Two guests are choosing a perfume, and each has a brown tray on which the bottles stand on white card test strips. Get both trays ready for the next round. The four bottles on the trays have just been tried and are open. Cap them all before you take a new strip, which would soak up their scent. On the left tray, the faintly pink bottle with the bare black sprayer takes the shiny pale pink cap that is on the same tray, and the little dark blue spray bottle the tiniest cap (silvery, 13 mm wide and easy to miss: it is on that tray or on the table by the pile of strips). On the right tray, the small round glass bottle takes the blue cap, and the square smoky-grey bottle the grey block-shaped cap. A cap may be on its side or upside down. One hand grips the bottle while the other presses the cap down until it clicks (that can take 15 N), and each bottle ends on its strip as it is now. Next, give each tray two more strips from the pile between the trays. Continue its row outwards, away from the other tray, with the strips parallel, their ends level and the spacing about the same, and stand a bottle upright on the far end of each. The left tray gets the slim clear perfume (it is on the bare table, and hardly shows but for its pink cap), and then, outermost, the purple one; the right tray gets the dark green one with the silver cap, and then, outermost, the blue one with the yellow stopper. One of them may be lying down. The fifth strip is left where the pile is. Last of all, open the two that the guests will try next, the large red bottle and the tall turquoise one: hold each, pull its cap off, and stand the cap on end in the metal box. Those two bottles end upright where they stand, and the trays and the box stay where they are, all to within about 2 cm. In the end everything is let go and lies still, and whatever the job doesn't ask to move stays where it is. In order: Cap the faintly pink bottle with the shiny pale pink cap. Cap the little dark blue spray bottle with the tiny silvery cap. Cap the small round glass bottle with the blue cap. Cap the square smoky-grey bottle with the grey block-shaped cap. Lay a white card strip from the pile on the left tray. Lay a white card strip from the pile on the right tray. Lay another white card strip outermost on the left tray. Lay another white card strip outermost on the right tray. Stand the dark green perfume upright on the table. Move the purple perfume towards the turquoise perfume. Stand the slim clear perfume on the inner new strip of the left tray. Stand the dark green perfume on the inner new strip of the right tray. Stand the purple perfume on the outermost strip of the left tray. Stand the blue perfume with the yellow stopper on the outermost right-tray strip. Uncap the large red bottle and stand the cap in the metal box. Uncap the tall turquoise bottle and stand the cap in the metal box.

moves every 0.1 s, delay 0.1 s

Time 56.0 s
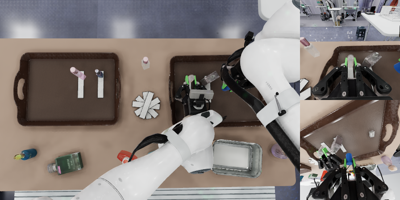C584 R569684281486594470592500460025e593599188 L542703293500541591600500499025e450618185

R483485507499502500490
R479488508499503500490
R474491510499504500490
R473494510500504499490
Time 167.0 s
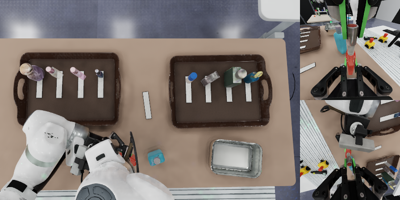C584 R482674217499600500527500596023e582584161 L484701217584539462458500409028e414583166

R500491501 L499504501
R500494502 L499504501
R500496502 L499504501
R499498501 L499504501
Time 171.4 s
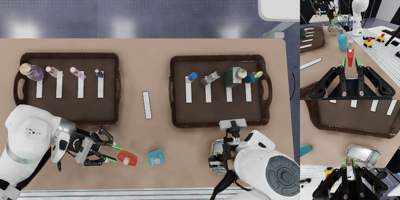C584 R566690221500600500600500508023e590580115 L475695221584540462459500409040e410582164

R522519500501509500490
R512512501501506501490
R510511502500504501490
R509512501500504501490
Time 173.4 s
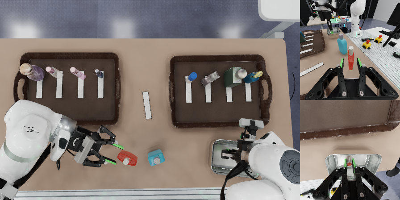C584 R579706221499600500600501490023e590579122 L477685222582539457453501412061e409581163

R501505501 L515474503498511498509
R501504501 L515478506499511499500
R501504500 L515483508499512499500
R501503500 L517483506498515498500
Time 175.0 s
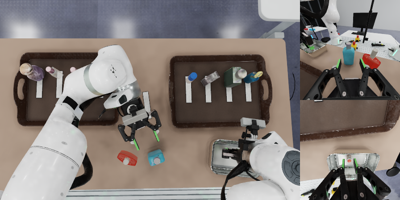C584 R578698222500600501599500490037e590579119 L502691229536527410407501463071e435619197

R484489498 L507512503500506500500
R475485498500497500500 L506509502499504500500
R472484497500496500500 L503505501
R470487497500496500500
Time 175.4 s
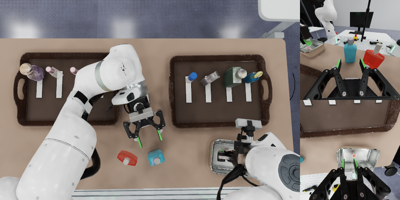C584 R569693221500600501600500495037e590580116 L504694230531526409405500468071e436626200

R471489498499496500500
R471489499499496500500 L502502498
R470489499499496501500 L502502498
R470489498500496501500
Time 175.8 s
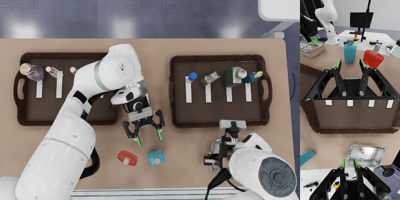C584 R557688221500600501600500501037e590580116 L504694230531526409405500468071e436626200

R470489498500497500500
R470489498500497500500
R471489499500496500500
R472489499500496500500
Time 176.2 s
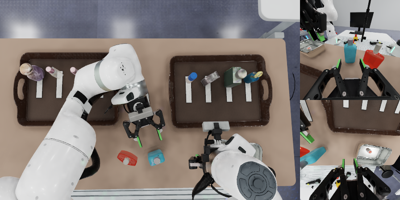C584 R544684220499600501600501507037e589579118 L504694230531526409405500468071e436626200

R471489498499496499500
R471489498499496499500
R471489500500496500500
R472489499500496500500
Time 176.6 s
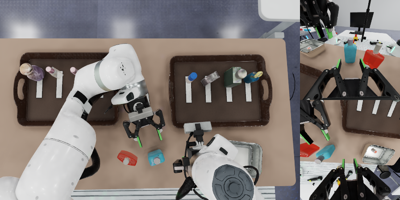C584 R532679219499600501599501513037e589579122 L504694230531526409405500468071e436626200

R472489498500496499500
R471490499500496499500
R472492499500496500500
R483496499
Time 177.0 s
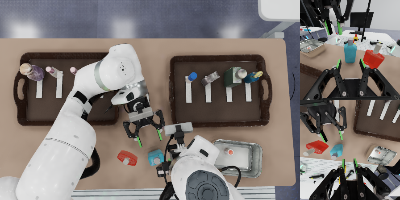C584 R520675219499600501598501519037e589578127 L504694230531526409405500468071e436626200

R486497500500498499500
R486498500
R483499499500498500500
R488499500
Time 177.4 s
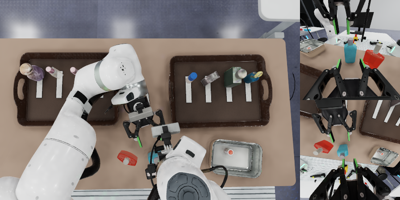C584 R514674218499600501598501522037e588578131 L504694230531526409405500468071e436626200

R494499500
R493499500500499499500
R494500500
R492500500
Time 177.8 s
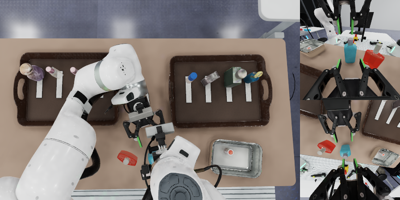C584 R511674218499600501597500523037e588578133 L504694230531526409405500468071e436626200

R493500500500499500500
R493500499
R493500499
R497500500
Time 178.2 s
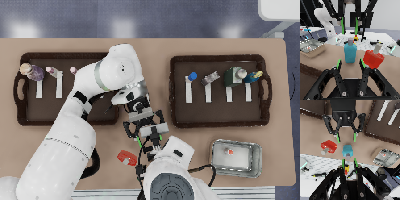C584 R508674218499600500597501524037e588578136 L504694230531526409405500468071e436626200

hold
hold
hold
R500510501500499499500 L502503493
R500519500 L505506485
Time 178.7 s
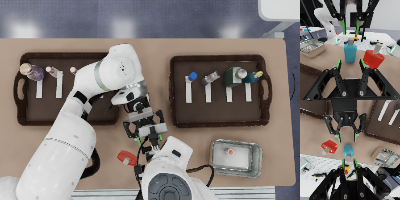C584 R508675218500600500597500524037e588578137 L504694230531526409405500468071e437625199

R499521501 L508509477
R500513501 L508509474
R500507500 L505508479
R500509499 L503506485
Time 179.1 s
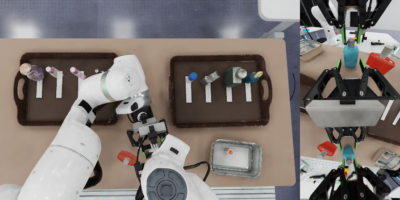C584 R508681218500600500597500525037e588579140 L508698220531526409405500468071e439621196

R499507500 L502503490
R499502501 L502502491
L501502494501500500460
R500500499 L500501498501500500460
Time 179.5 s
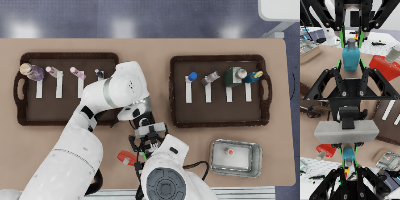C584 R508683218500600500597500525037e588579140 L509699217531526409405501468068e439619194

R500501499500499500463 L499499500500500500460
R500500499500499500463 L499499499500500500460
R500500500500500500466 L499499499500500500460
R500500500500500500476 L499499499500500500460
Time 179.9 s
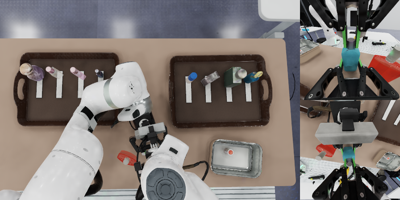C584 R508683218500600500597500525022e588579140 L509699217531526409405501468055e439618194

R499500500500500501479 L500499499500500500460
R499500500500500501479
R500500500500500500479 L500501500
L501503500
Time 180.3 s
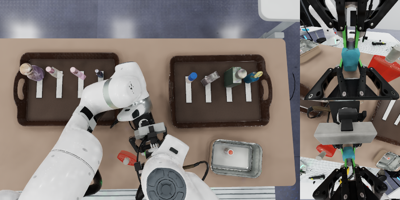C584 R508683218500600500597500525022e588579140 L508699217531527409405501468055e439618194

R500497500 L501503500
R500493500 L501503500
R500488500 L500503500e496501504
R499484501 L500504501e495501504
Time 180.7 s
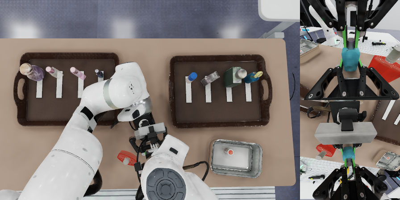C584 R508682218500600500597500525022e588579140 L509699217531525409405501468055e438618194

R499484501 L499506501
R499485501 L499509501
R499485500 L499511501
R500490499 L500503500
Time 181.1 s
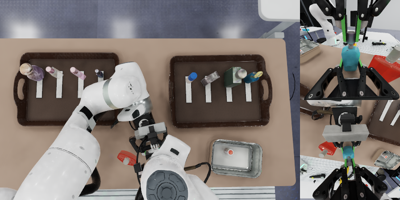C584 R508676218500600501597500525022e588579138 L509699217532526409405501467055e437618195

R501494499 L500503500
R501492500 L500503500
R500494499 L499503500
R500498498 L499503500
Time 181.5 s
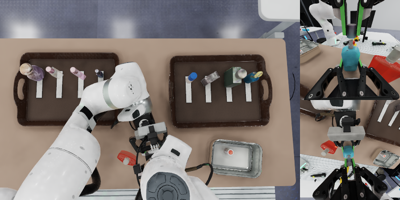C584 R508674219500600501597500525022e588578137 L509699217532526409405501468055e437618195

L499503500
L499503500
L499503500
L499503500
L499503500
L499503500
L499503500
L499503500
L499503500
L499503500
L499503500
L499503500
R507497500 L499501500500500500514
R513495499500502500490 L499499500500500500510
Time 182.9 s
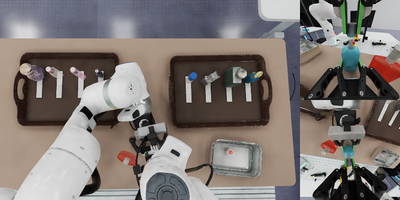C584 R508674218500600500597500525022e588578135 L509699217532526409405501468055e437618195

R523499498501503500490 L499499500500500500510
R528506496501504500490 L500498500
R531511497500504501490 L500497501
R530512498500504501490 L500497501
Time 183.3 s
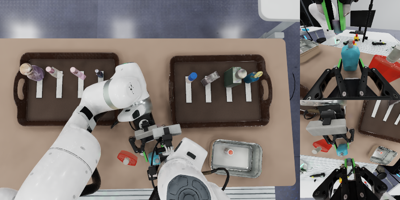C584 R519675217500600500598500519022e589578127 L509700217531526409405501468065e437618195

R529512498500504501490 L498495506
R529512497501504500490 L496493511
R529511497501504500490 L493490518
R529512497501504500490 L492490522
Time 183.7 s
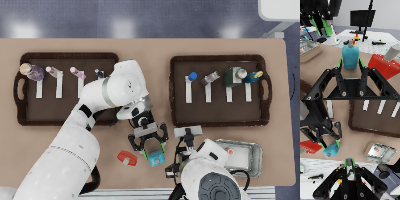C584 R532679216500600501599500513022e590579120 L507698221532527409406501467065e437620196

R529512497500504500490 L493490520
R529512497500503500490 L495492515
R529511498500503500490 L498495507
R529512498501504501490 L499497502
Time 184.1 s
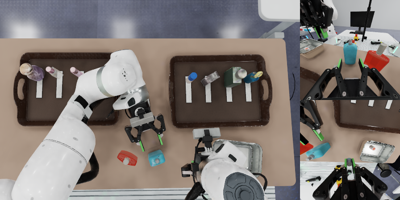C584 R544684215500600500600500507022e591580114 L505696227532527409405501467065e435623199

R530512498501504500490 L499498500
R530512497501504500490 L499497500
R529512498500504500490 L499497500
R530512498500504500490 L499497500
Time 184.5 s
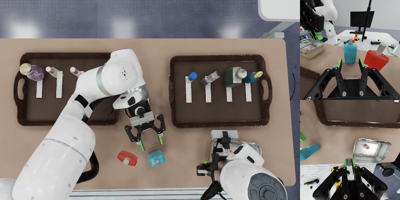C584 R556688213500600500600500500022e592581109 L505696227531526409405501468065e435624199

R530512498501504500490 L499498500
R530512498501504500490
R527517497501503500490
R523521499500502499490
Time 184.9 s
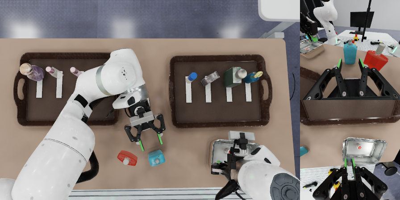C584 R568694212499600501600501494022e592582107 L505695227531526409405501468065e435623199

R513515500
R510513501500501499490
R510512501
R512515500500502500490
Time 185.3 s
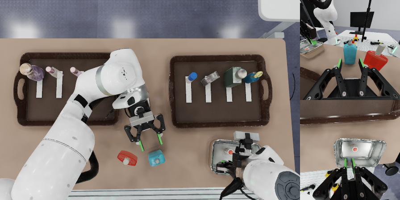C584 R573700212500600500600500492022e592581108 L505695227531526409405501468065e435623199

R509513501
R506509501
R505508501
R505507501
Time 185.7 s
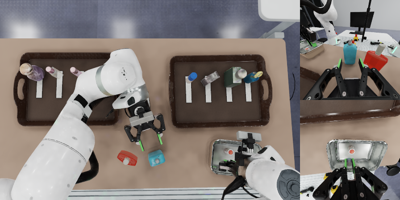C584 R576704211500600500600500491022e592581111 L505695227531526409405501468065e435623199

R505507501500501499490
R505508501
R505508501
R504505501
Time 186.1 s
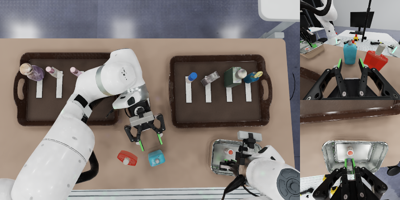C584 R577706211500600500599500490022e592580112 L505695227532526409405501468065e435623199

R503502501
hold
hold
R501505501
R501510500
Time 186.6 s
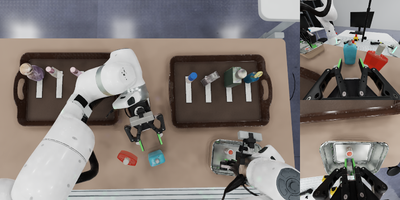C584 R578707212500600500599500490022e592580113 L505695227532526409405501468065e435623199

R501511500
R501508501
R500505501
R500505500
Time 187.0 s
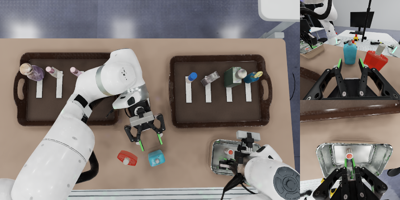C584 R578710212500600500600500490022e592580116 L505695227532526409405501468065e435623199

R500503500
hold
R500501500501500500514
R500501500501500500514
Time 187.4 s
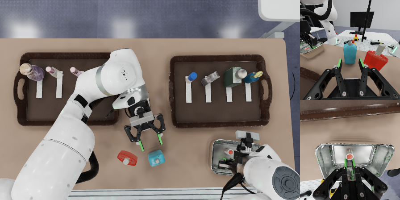C584 R578711212500600501600500490022e592579116 L505695227532526409405501468065e435623199

R500501500500500500514
R500500500500500500507
hold
hold
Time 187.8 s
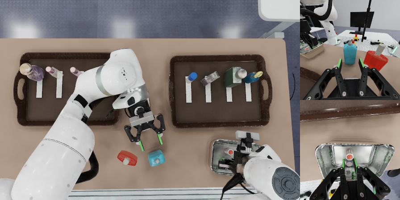C584 R578711212500600501600500490036e592580113 L505695227532526409405501468065e435623199

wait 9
R500479500
R500457500
R499447499
R499457497
R501474499
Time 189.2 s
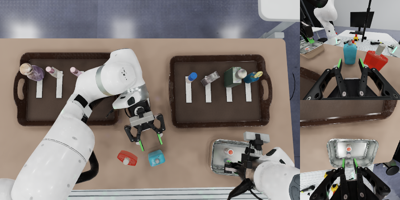C584 R578693212500600502600500490036e592583104 L505695227532526409405501468065e435623199

R501479500
R501489499
R501497499
hold
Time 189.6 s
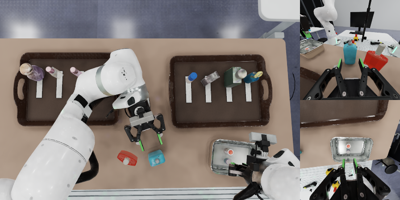C584 R578688211500600501599500490036e592584101 L505695227532526409405501468065e435623199

hold
hold
hold
hold
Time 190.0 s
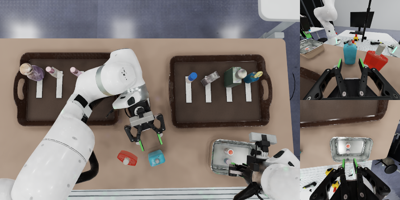C584 R578688212500600501600500490036e592584101 L505695227532526409405501468065e435623199

hold
hold
hold
hold
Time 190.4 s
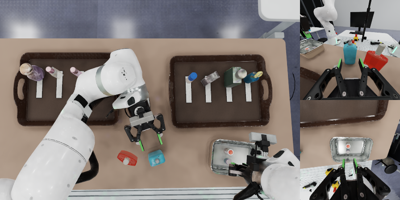C584 R578688212500600501600500490036e593584101 L505695227532526409405501468065e435623199

hold
hold
hold
hold
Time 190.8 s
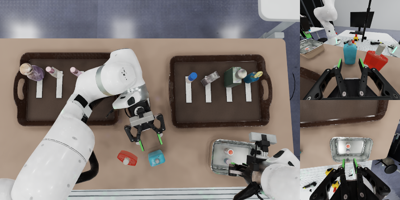C584 R578688212500600501600500490036e593584101 L505695227532526409405501468065e435623199

hold
hold
hold
hold
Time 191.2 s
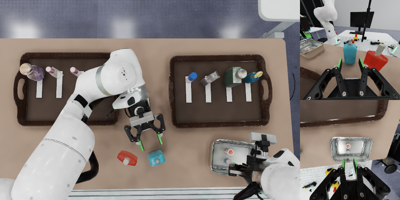C584 R578688212500600501600500490036e593584101 L505695227532526409405501468065e435623199

done
